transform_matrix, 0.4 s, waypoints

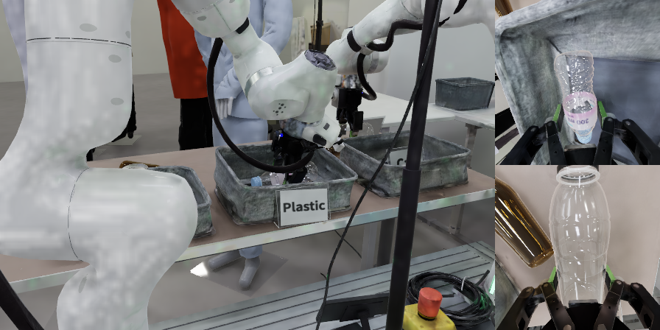R 651 -399 32, 0 0 -100, 99 -16 0, 75. L 403 -41 39, 47 0 -88, -88 0 -47, 61. Camera -504 401 438, 88 -34 -34, -36 -93 0
right matrix: 0.159 0.987 -0.001 0.651 0.987 -0.159 -0.002 -0.399 -0.002 0.000 -1.000 0.032; gripper: 0.075
left matrix: -0.004 -0.882 0.471 0.403 -1.000 0.005 0.001 -0.041 -0.003 -0.471 -0.882 0.039; gripper: 0.061

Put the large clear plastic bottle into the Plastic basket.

right matrix: 0.145 0.989 -0.003 0.638 0.989 -0.145 -0.002 -0.384 -0.002 -0.002 -1.000 0.079; gripper: 0.050
left matrix: -0.002 -0.882 0.471 0.393 -1.000 0.001 -0.003 -0.040 0.002 -0.471 -0.882 0.058; gripper: 0.067
